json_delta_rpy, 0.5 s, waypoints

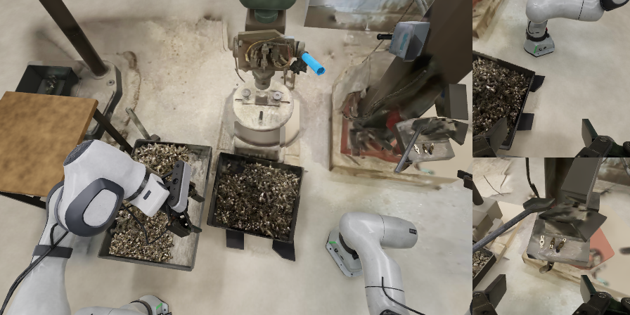R 61 -687 614, 68 -10 -72, -12 -99 3, 87. L 189 82 600, -36 -47 -80, -92 30 24, 88. Camera 6 10 1319, 40 -10 -91, -31 -95 -4

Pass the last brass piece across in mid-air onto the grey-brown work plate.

{"right": {"position": {"x": 2.1, "y": -4.9, "z": 4.3}, "rotation": {"roll": 1.7, "pitch": 1.0, "yaw": 1.0}}, "left": {"position": {"x": -0.4, "y": -0.3, "z": 0.3}, "rotation": {"roll": -0.1, "pitch": -0.5, "yaw": -0.4}}}
